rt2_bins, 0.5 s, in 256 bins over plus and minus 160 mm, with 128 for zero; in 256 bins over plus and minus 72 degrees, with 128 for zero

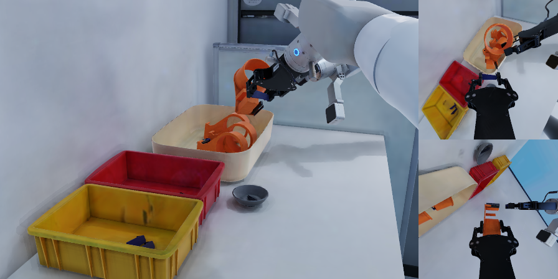R 535 -177 211, 62 76 -18, -54 58 61, 49. L 526 -68 226, 57 -53 -63, -79 -57 -23, 40. Camera 339 814 453, 30 -89 -35, -95 -32 0

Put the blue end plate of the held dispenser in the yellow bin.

0 128 128 128 128 128 128 240 150 177 108 124 130 146 255
